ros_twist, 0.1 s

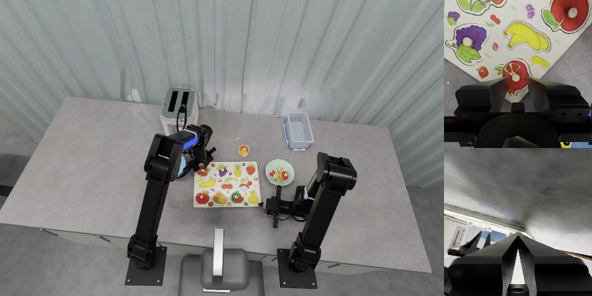R 234 -165 18, 28 79 -54, -95 14 -29, 0. L 387 96 35, -12 -6 -99, -66 75 4, 30. Camera -104 19 1037, 52 -1 -86, 2 -100 2

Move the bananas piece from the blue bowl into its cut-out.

right_twist: {linear: {x: 0.000, y: 0.000, z: 0.000}, angular: {x: 0.00, y: 0.00, z: 0.00}}
right_gripper: {position: 0.000}
left_twist: {linear: {x: -0.036, y: 0.064, z: 0.154}, angular: {x: 0.05, y: -0.05, z: -0.36}}
left_gripper: {position: 0.030}
